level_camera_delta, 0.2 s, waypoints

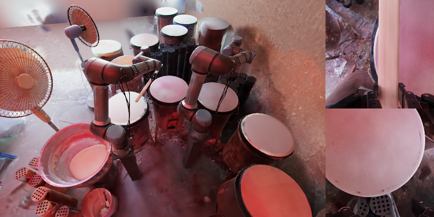R 568 850 1122, 0 100 0, -74 0 68, 87. L -116 921 1100, 8 100 -6, 93 -9 -36, 34. Camera 1823, 0 77 64, 100 0 0

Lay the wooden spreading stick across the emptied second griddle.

R500500500500500500501 L611523505504502506466
